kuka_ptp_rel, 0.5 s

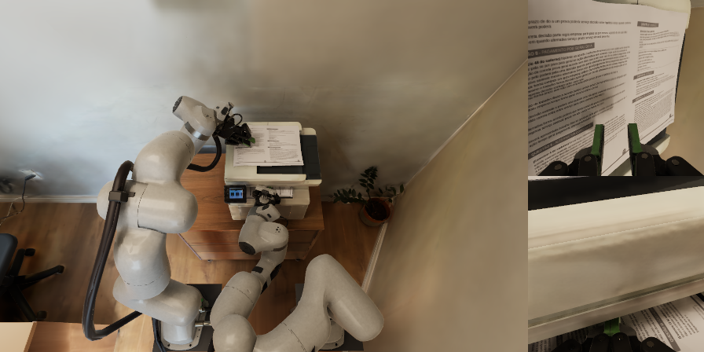R joints -53 -82 117 -156 13 193 96, 474 -73 219, 90 -27 -34, -29 -96 0, 0. L joints -19 17 10 -109 -58 121 22, 613 17 369, 4 -71 -70, 7 -70 71, 26. Camera -85 -31 1348, 48 -1 -88, 0 -100 1

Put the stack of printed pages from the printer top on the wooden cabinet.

R: PTP_REL {A1 2.84, A2 0.39, A3 1.21, A4 -1.65, A5 1.27, A6 -1.03, A7 0.62}
R: GRIP(0.2)
L: PTP_REL {A1 0.10, A2 1.74, A3 -0.26, A4 -0.42, A5 -1.45, A6 1.13, A7 2.11}
L: GRIP(25.4)
